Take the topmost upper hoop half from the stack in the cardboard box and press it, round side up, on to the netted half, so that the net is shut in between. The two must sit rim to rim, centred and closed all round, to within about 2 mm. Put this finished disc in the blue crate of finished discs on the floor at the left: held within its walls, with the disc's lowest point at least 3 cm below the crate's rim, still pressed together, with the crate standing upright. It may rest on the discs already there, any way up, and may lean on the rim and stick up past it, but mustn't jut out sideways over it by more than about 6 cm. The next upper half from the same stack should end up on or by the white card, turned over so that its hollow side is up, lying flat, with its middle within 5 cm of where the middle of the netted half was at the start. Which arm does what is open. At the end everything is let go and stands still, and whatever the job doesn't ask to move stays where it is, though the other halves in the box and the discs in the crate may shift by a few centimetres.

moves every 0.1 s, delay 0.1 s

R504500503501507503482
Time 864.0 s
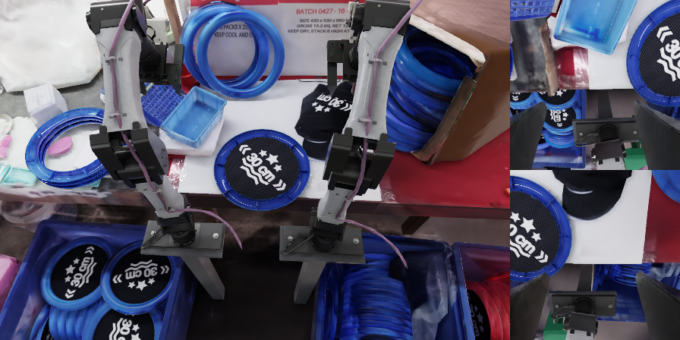C558 R554641394503589546600500494087 L438643401505590543600499491087

R508501505502515506482
R510501507503521508490
R512502509504524509500
R512502509504525510500
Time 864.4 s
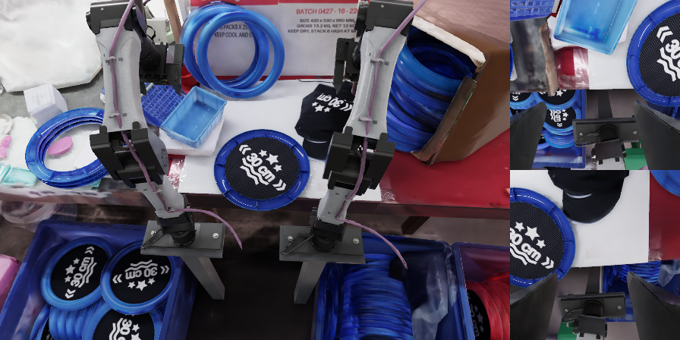C558 R556642396505588547598504482069 L438643401505590543600499491087

R512502509504526511500
R512501509504526511500
R512501509504526511500
R512501509504526511500
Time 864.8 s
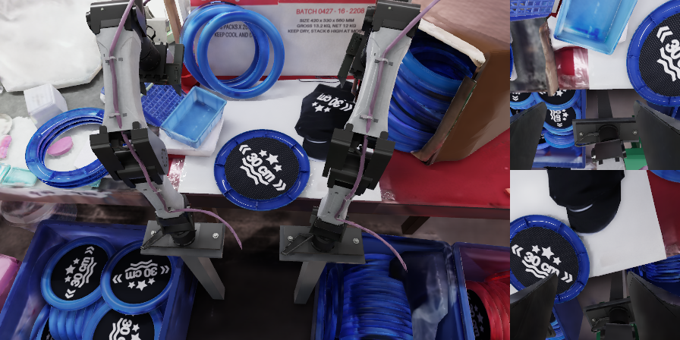C558 R560642398509587549590514459069 L438643401505590543600499491087

R512501509504527511500
R512501510504527510500
R513501510504527510500
R514501509504527510500
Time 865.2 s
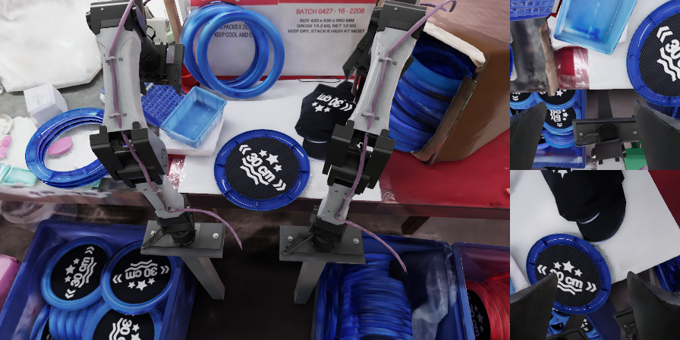C558 R562643400512586549575525439069 L438643401505590543600499491087

R515502509504527510500
R515502509504527510500
R515501509504527510500
R516501509504528510500
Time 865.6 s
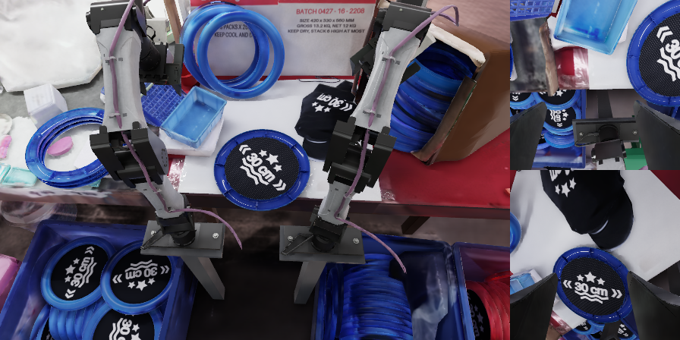C558 R566643403516586548555533423069 L438643401505590543600499491087

R516501509505528509500
R517501509505528509500
R516501508504528509500
R517501509504528509500
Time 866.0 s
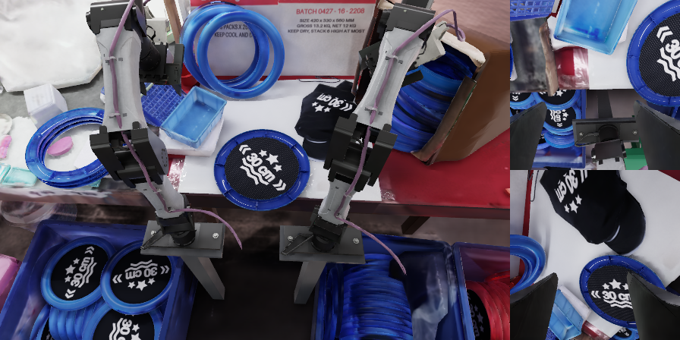C558 R569644405520586547530540413069 L438643401505590543600499491087

R518500510504528509500
R519499509505528509500
R519497509506528508500
R518495509506528508500
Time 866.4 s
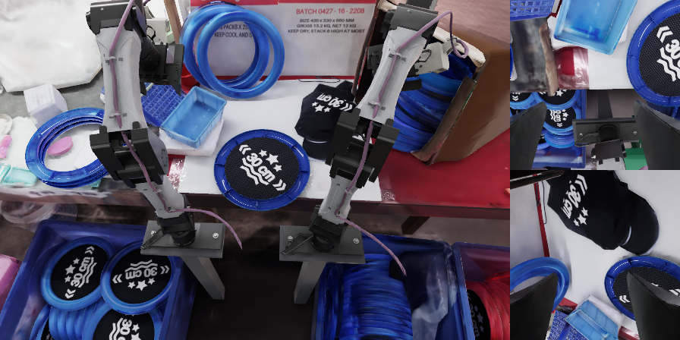C558 R573646407523588542503543410069 L438643401505590543600499491087

R518495510506528508500
R519495511506528508500
R520492510507529507500
R520490509507529506500
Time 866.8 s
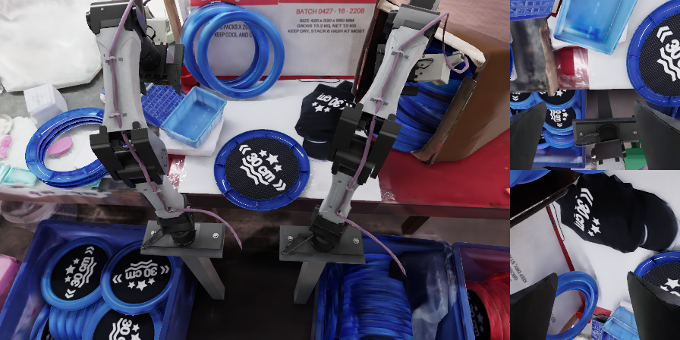C558 R576648410524589538476543413069 L438643401505590543600499491087

R520489509507529506500
R520490509507529507500
R521491509506529507500
R520490508506527506500
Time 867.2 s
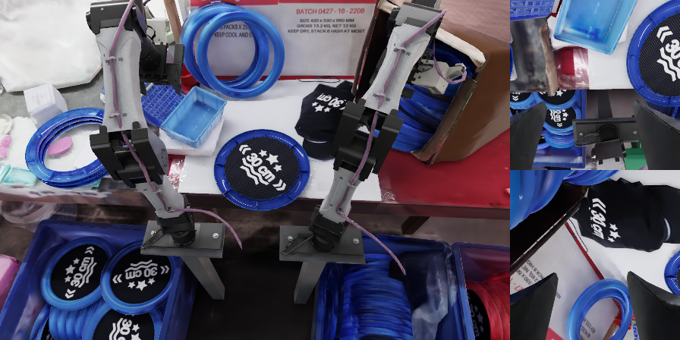C558 R579648413526590534450543424069 L438643401505590543600499491087

R519490507506525505500
R517490505506522504500
R516490505506520503500
R516490505505520503500
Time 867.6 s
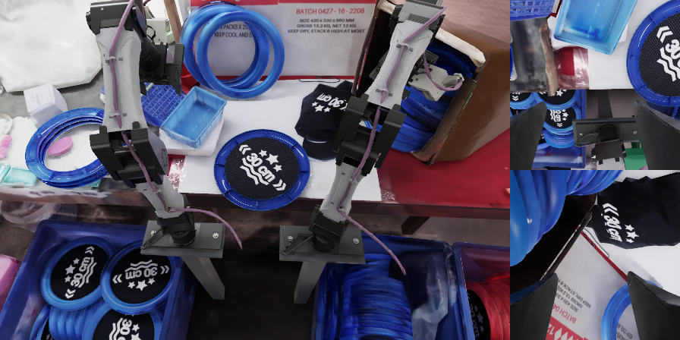C558 R583649415526591531432540439069 L438643401505590543600499491087

R516491506505520504500
R514491504504515502500
R511491502504510500500
R509490501503506498500
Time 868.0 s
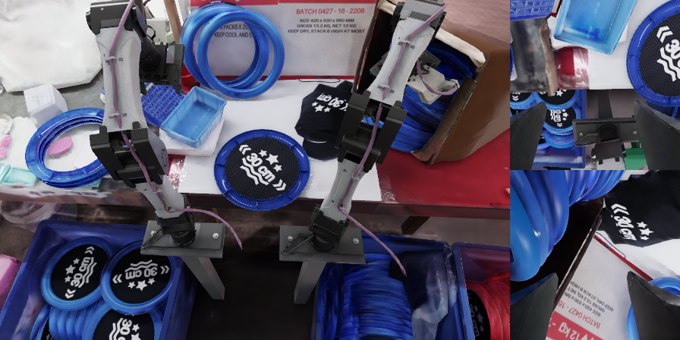C558 R585649416526592528421537450069 L438643401505590543600499491087

R509489500503504497500
R508489500502503497500
R508490500502503497500
R506492500502502498500
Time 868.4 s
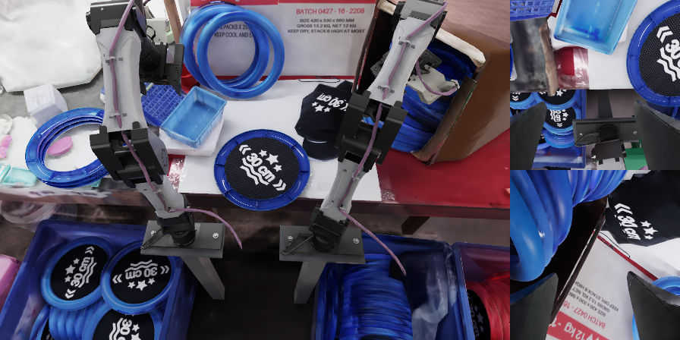C558 R585648416527592529420538453069 L438643401505590543600499491087

R504497500
R502498500
hold
hold
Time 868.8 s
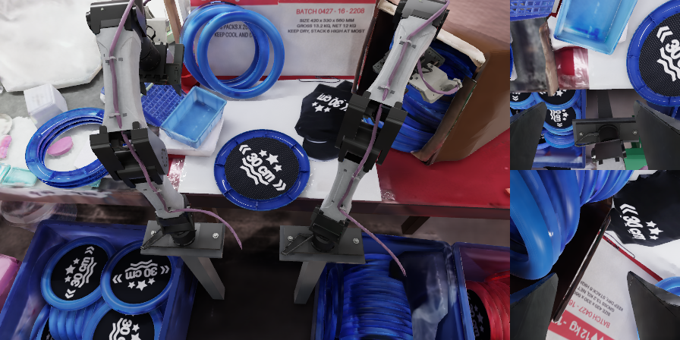C558 R587647416529591529420540455069 L438643401505590543600499491087

hold
R514501507500500501500
R526502513500500502500
R521505510
R515508510499497504500
R512503511500495503500
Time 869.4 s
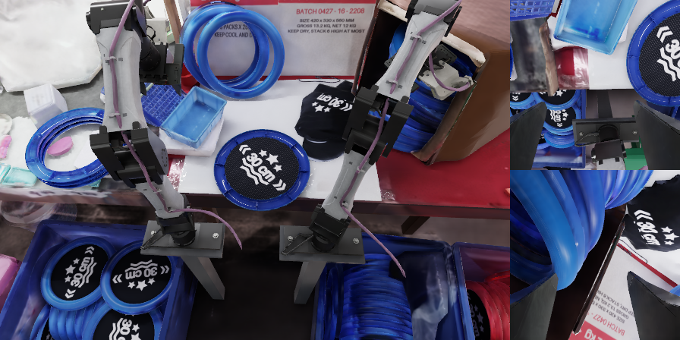C558 R595647419530591528418539458069 L438643401505590543600499491087

R509501510501496502500
R507505510500496502500
R505505510500496503500
R504504508500496502500
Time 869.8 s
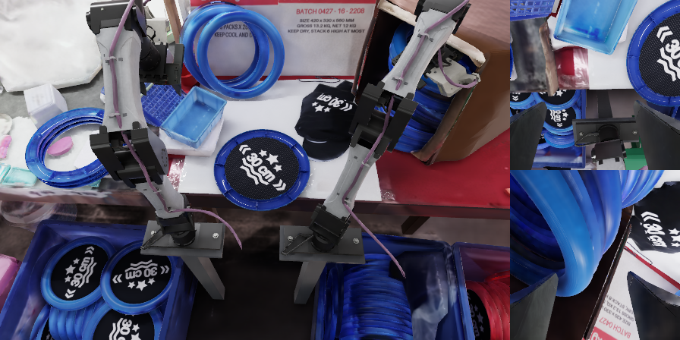C558 R600648422529592528418539457069 L438643401505590543600499491087

R503507506500497502500
R501507506500497502500
R501506507500497502500
R500508507501497502500
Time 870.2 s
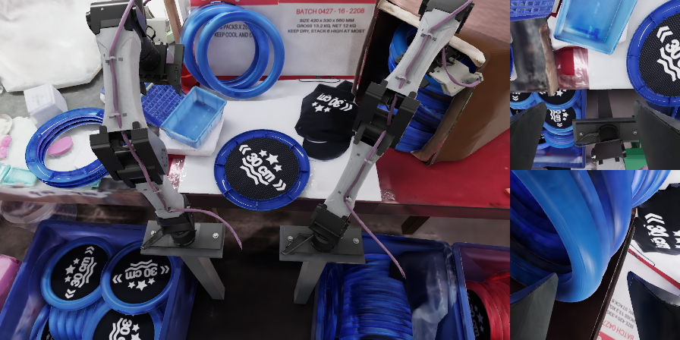C558 R603649424528592528418538457069 L438643401505590543600499491087

R498510505500497502500
R496512503500497502500
R494515500499497503500
R493511498499497502500
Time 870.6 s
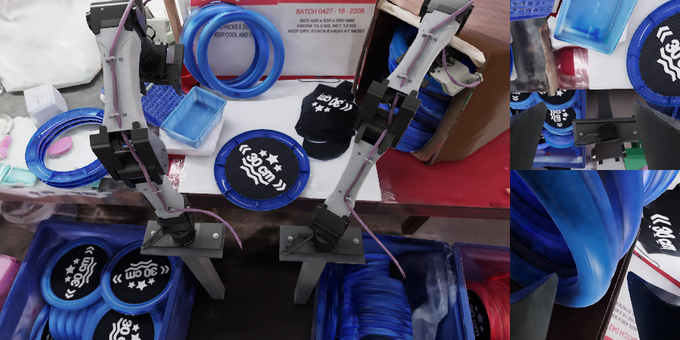C558 R604652426528592529418539457069 L438643401505590543600499491087

R492502497500497502500
R492496497501497501500
R492494497501497501500
R492494497501497501500
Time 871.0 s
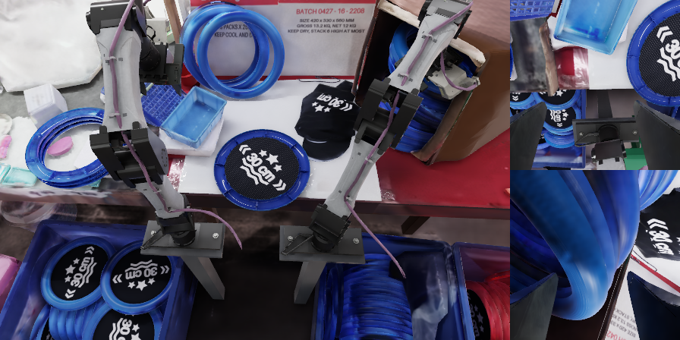C558 R605655426527592527418537457069 L438643401505590543600499491087

R492494497501497501500
R493494497501497500500
R494495497
R496497497
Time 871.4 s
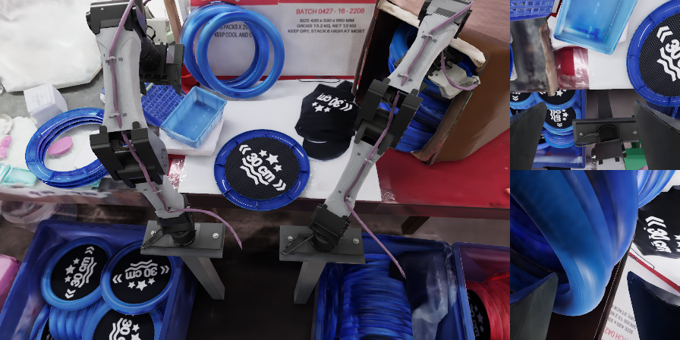C558 R603654426526592529419537455069 L438643401505590543600499491087

R498501499
R499504501
R500503501
hold
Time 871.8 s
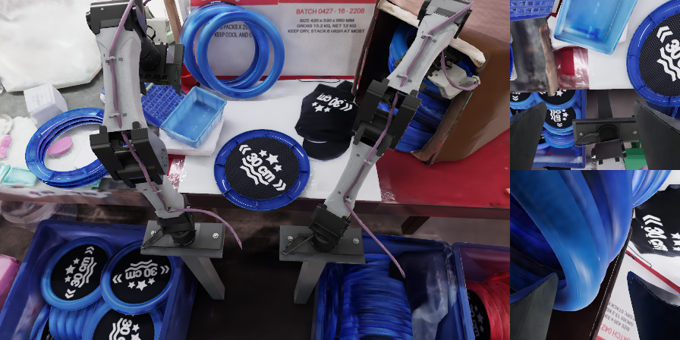C558 R602653425526592529419537454069 L438643401505590543600499491087

hold
R501501501500500500460
R500501501500500500460
R500501501500500500460
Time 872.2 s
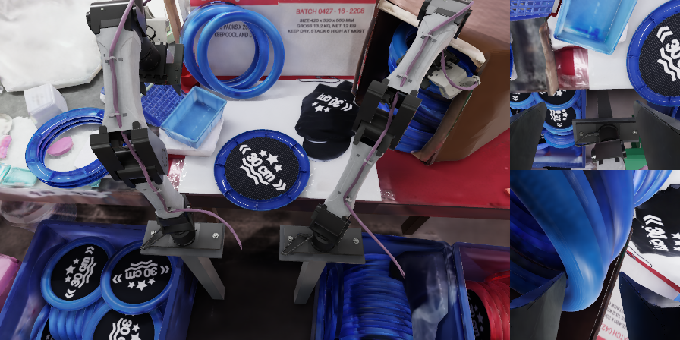C558 R603653425526592529419538455045 L438643401505590543600499491087

R499502500499500501464
R499502500499500501464
R499502500500500501464
hold
